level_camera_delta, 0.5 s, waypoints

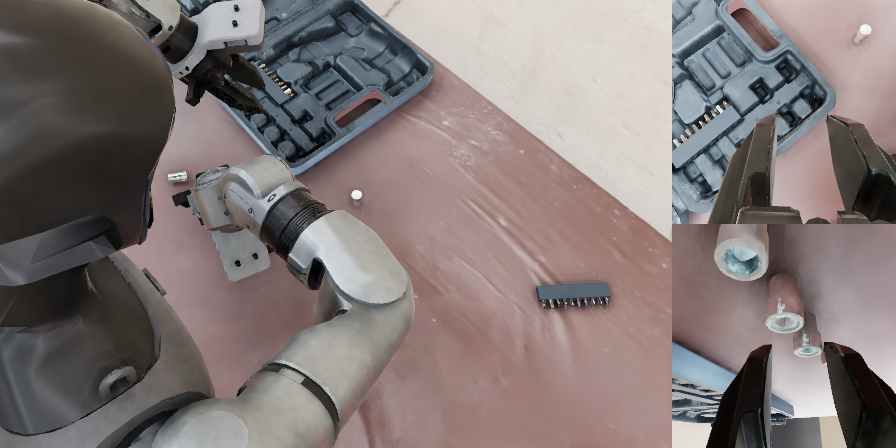R -141 680 382, -22 85 48, -92 -2 -39, 27. L -91 598 466, 63 78 -3, -3 -1 -100, 28. Camera 710, 0 89 45, 100 0 0

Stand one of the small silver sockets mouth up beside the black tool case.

R528456474483533570501 L567531454495532495501
